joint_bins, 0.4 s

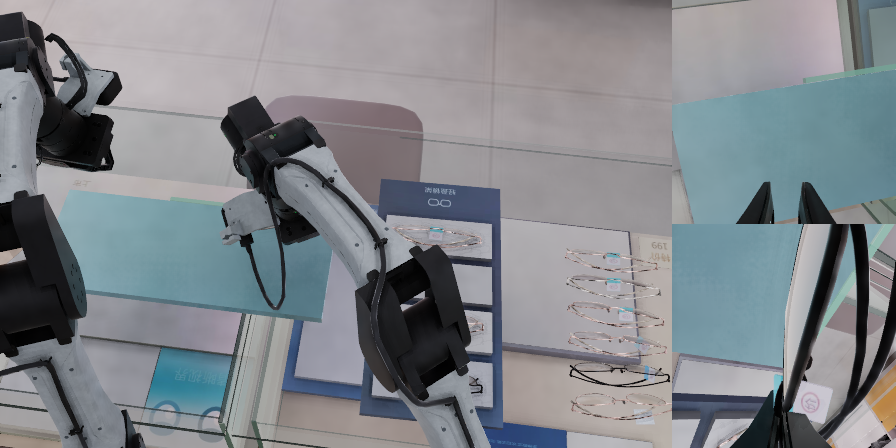R joints 45 139 133 -72 16 -77, 399 103 90, 33 -7 -94, 82 51 25, 4. L joints 28 107 101 -71 15 28, 373 376 174, 30 -13 -94, -6 -99 12, 15. Camera -155 -65 976, 52 12 -84, 22 -98 0

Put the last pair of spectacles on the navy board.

118 110 96 152 119 198 0 128 128 128 128 128 128 42
